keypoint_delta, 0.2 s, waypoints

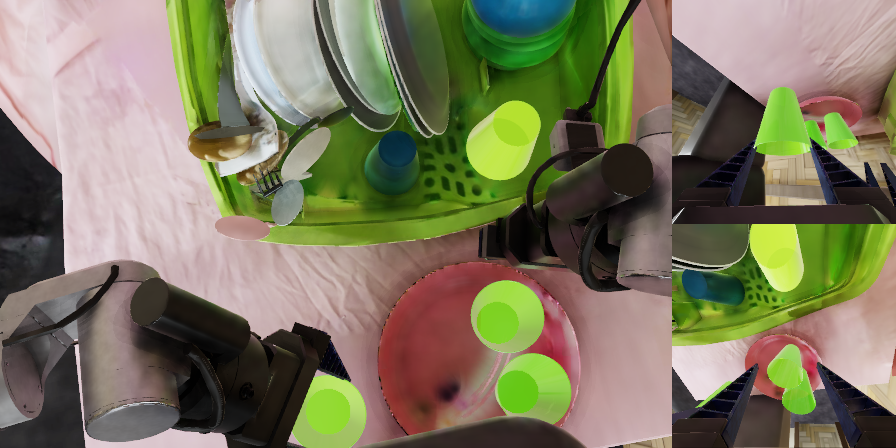R 198 817 119, -12 99 7, 99 13 -7, 85. L -9 835 -37, 49 85 -20, 37 0 93, 76. Camera 974, 0 98 18, 100 0 0

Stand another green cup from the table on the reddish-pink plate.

R502499501501497505493498516 L523497501487500461515501537
